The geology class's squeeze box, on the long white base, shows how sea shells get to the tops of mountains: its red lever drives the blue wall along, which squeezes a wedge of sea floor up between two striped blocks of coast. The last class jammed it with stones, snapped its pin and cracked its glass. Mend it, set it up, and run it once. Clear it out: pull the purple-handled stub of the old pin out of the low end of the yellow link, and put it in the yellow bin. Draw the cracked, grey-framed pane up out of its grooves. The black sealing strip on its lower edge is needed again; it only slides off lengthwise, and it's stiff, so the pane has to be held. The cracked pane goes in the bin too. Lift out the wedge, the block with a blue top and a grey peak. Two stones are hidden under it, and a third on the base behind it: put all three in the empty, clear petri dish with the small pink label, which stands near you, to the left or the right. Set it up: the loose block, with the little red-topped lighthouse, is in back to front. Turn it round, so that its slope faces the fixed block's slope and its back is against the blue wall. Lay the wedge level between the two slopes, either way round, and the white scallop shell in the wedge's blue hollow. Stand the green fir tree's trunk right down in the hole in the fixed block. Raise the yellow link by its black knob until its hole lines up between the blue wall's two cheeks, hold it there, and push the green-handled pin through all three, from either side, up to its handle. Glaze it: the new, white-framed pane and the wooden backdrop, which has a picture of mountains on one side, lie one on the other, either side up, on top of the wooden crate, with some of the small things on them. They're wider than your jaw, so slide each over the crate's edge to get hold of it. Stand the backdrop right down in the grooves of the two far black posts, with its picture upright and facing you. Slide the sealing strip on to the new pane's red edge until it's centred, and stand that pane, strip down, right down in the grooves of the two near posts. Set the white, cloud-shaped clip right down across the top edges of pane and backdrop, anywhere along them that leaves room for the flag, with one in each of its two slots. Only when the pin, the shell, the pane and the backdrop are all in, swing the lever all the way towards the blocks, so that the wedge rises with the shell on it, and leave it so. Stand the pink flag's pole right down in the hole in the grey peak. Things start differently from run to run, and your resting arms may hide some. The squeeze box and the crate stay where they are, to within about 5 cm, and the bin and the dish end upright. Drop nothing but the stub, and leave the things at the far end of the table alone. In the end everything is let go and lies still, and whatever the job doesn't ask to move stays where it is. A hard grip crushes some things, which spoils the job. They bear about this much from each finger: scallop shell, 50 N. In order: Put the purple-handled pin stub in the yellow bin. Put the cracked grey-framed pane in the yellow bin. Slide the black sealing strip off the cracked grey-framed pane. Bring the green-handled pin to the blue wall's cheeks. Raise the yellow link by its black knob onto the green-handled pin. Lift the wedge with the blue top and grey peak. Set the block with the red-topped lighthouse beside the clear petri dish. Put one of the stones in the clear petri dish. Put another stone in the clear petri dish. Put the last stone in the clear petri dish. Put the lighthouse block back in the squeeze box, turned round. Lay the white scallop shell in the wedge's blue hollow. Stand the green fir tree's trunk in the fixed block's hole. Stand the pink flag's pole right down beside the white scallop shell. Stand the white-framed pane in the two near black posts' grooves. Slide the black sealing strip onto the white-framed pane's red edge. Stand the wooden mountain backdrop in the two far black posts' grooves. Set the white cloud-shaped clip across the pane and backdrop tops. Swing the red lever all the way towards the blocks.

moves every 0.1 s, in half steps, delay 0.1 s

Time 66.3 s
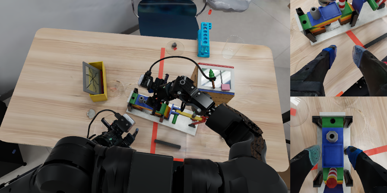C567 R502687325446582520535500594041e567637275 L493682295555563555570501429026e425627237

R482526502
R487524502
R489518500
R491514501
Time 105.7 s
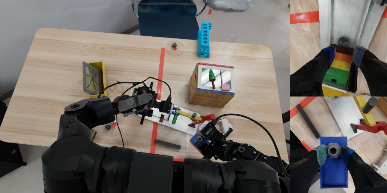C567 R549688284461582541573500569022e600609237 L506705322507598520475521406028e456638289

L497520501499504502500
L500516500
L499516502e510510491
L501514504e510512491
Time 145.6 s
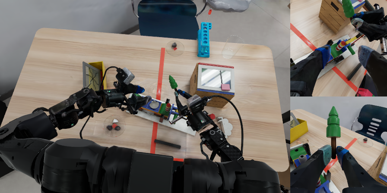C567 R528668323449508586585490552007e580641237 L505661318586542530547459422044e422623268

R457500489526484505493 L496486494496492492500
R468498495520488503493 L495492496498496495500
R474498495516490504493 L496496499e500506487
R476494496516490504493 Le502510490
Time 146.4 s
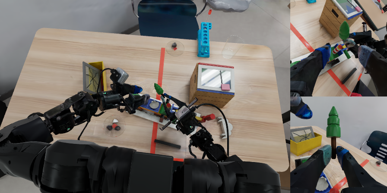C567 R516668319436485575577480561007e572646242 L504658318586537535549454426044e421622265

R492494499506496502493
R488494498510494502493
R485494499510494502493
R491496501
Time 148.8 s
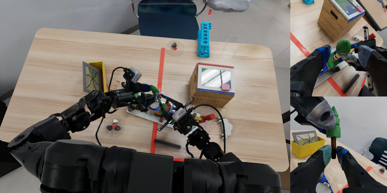C567 R513668319433480572574477563007e570647244 L513662321586538535549457425044e429633267

L507506505
L503504503501498503460
L499502502501498503460
L500500500500500500472
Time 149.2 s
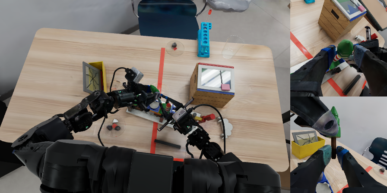C567 R513668319433480572574477563007e570647244 L514664321585539535550457425025e430634267

L499500502500500500479
L499500502500500500479
L500500500500500500479
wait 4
R500500500500500500514
R500500500500500500513
R500500500500500500510
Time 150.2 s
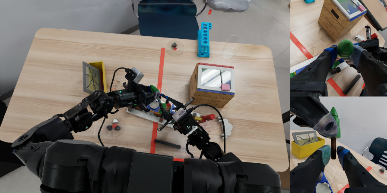C567 R513668319433480571574477563014e570647244 L514664321585539535550457425022e430634267

hold
hold
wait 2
R511504493
R521506484500502500500
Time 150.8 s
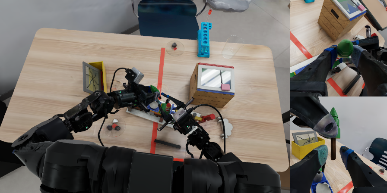C567 R514667319433479571574477563019e570647243 L514664321585539535550457425022e430634267

R526508475
R526510475
R525506484
R523504489
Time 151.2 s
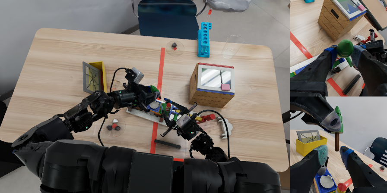C567 R516669313432480570573477564019e572646241 L514664321585539535550457425022e430634267

R520502490
R516500497
R515500499
R518498498
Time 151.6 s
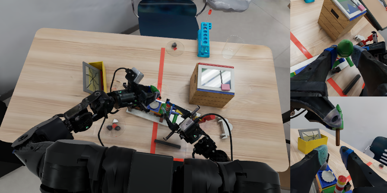C567 R518670311432480570573477564019e574645239 L514664321585539535550457425022e430634267

R519502494
R519502494
R515500499
R512500502
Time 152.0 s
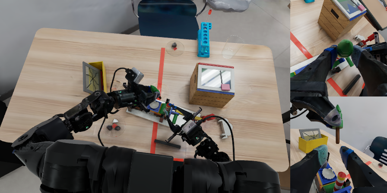C567 R520670309432480570573477564019e575645238 L514664321585539535550457425022e430634267

R509498505
R509498505
R509498505
R509498505
R506500502
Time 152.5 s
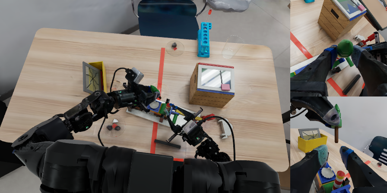C567 R521670309432480571574477564019e575644238 L514664321585539535550457425022e430634267

R504500501
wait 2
R507490498496502501500 L490508505502498505490
R512482496490504498500 L480516508504498512490
R531474486484506498500 L465530515508498520490
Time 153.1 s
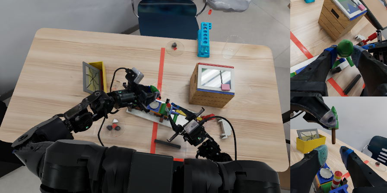C567 R523669309434481572575478563019e577643236 L513664321585540535551459424022e430634267

R544468478480506501500 L449540522511496529490
R557480472481506500500 L445542523512496530490
R560488471481506500500 L450540520513496528490
R547496475481506500500 L458534517509496522490
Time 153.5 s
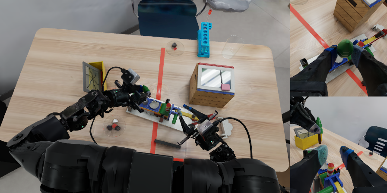C567 R533664305439490578579486560019e585634230 L504672325575552541559476423022e428632267

R547498475483506500500 L460530515510498520490
R554500473483506500500 L458532517511498523490
R556502474484504498500 L460532517509496522490
R544498478487504500500 L472530511505496515490
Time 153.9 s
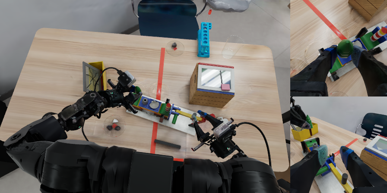C567 R545664301443501582582493557019e592624227 L497678328566560546562491422022e427631267

R534500483489504500500 L480526508503498510490
R526500486490502498500 L486524503504500508490
R521500489492502499500 L490520503502500507490
R517498489e504484495 L496516501
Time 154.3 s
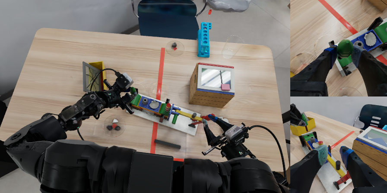C567 R552664298446508584584497555019e596616227 L492683330560563549564499423022e427631267

R512500491496500501500 L497512501501500503490
R513500494 L497510501
R511500493496500501500 L503512499
R511500493496502501500 L503514497
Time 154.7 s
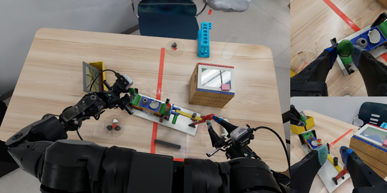C567 R555663296446510584584498554019e597613227 L491685331559564549564501423022e427631267

R513502494494502500500 L501514496
R508500495 L501510498
L501506498
L503502497
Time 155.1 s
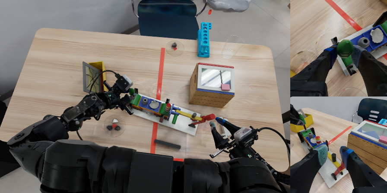C567 R557664295447513584585500553019e598611228 L491687331558564550564501423022e428632267

L503502497
L503502497
L503502497
hold
hold
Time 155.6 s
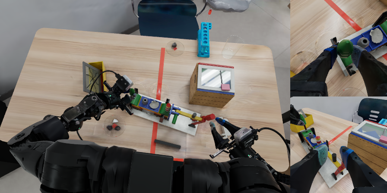C567 R557664295447513584585500553019e598610228 L491687331559564550564501423022e428632267

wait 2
L500504500
L500506500
L500510500
L500512500
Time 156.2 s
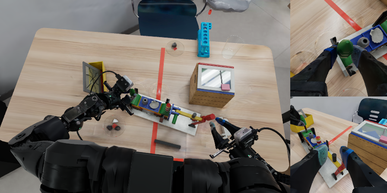C567 R557663295447513584585500553019e598610228 L491688331559564550564501423022e428633267

L501510498
L498510499
L498514499
L499512497
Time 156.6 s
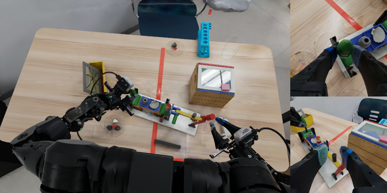C567 R557663295447513584585500553019e598610228 L491689331559563550564501423022e429633267

L501512498
L500500500
L500500500500500500490
hold
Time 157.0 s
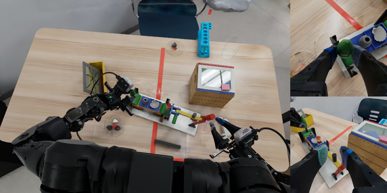C567 R557663295447513584585500553019e598610228 L491690331559563550564501423022e429634267

hold
L497494503
L496486505
L497484503
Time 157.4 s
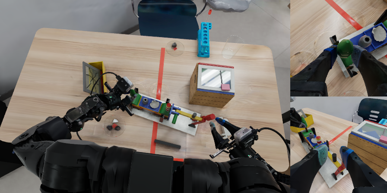C567 R557663295447513584585500553019e598610228 L492690331560563550564501423022e429634267

L497486503
L497494503
L499500502
hold
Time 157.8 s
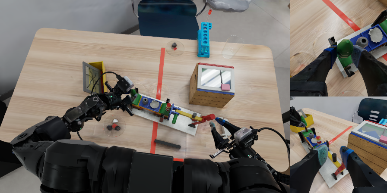C567 R557663295447513584585500553019e598610228 L492688331560563549563500423022e429633267

hold
L495498502
L495498502
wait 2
L495498502497500503490
L490494505495500507490
L492492505
L496492505
hold
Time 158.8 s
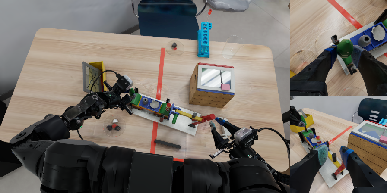C567 R557663295447513584585500553019e598610228 L491688331558565548564501423022e429633268

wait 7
L501504498
L502510494
L505514493
L505516493497500501490
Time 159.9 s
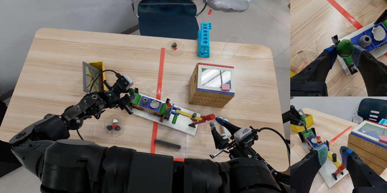C567 R557663295447513584585500553019e598610228 L490688332558565549564501423022e429633268

L502518494
L502520494
L501520496
L501520496
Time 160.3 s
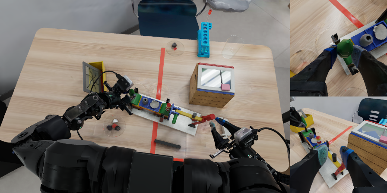C567 R557663295447513584585500553019e598610228 L491690332558565549564501423022e429633268

L500524494
L500500500500500500490
L500500500
hold
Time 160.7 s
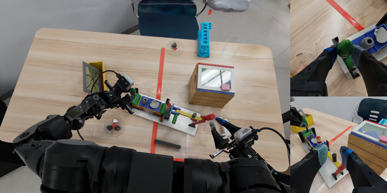C567 R557663295447513584585500553019e598610228 L491690333559563550564502423022e430634268

L501506496
L499500497
L497496497500498500490
L496494494499498502490
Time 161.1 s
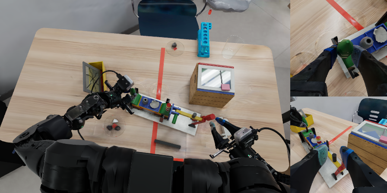C567 R557663295447513584585500553019e598610228 L491689332559564549564501423022e430634268

L497494490
L498500487497500501490
L499508485495500502490
L499508491
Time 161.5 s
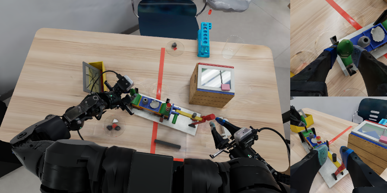C567 R557663295447513584585500553019e598610228 L491688331558565549564501423022e429633268

L499504496
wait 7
L504502501
L506504506501502498490
L506502506
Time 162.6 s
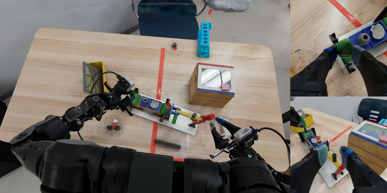C567 R557663295447513584585500553019e598610228 L491689330557566548564501423022e429633268

L503502503
L504502501
L504502501
hold
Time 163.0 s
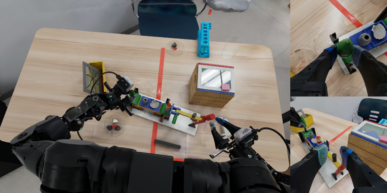C567 R557663295447513584585500553019e598610228 L491690331558566549564501423022e429633268

hold
hold
hold
hold
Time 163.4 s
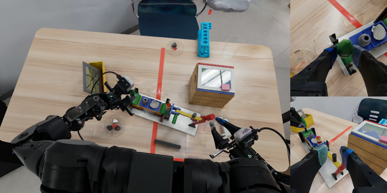C567 R557663295447513584585500553019e598610228 L491690331558566548564501423022e429633268

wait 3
L500502500
L502502501
L502504501
L504504501
L503508499
L501510498
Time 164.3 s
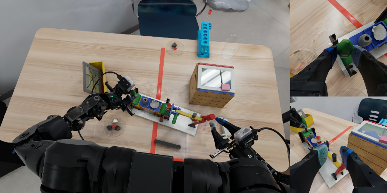C567 R557663295447513584585500553019e598610228 L491691331558566548564501423022e430634268

L501514496
L501514498
L500512500
L500510500
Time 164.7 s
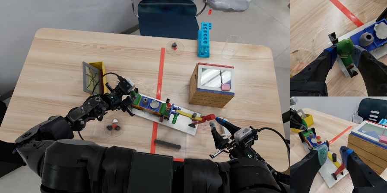C567 R557663295447513584585500553019e598610228 L492693331558566549564501423022e431635268

L500508500
L500506500
L501504498
L500500500
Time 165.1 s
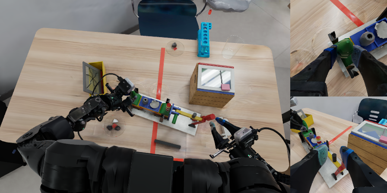C567 R557663295447513584585500553019e598610228 L492694331558565549563501423022e431635268

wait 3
R503500514496502501500 L499502497500500500514
R508500526490504498500 L500502500500500500513
R518496551485506495500 L493492495500500500510
R522492568481508493500 L486482493
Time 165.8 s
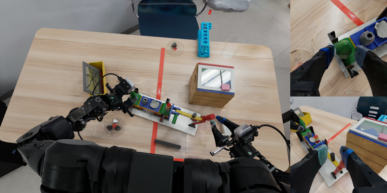C567 R559664298449518584586503551019e598610229 L492694331558566548563501422033e431635268

R517488553489506496500 L485484495
R515490552489506496500 L479476494504498501500
R522498563481510495500 L479466488508500503500
R523486566484510496500 L479466488508500503500
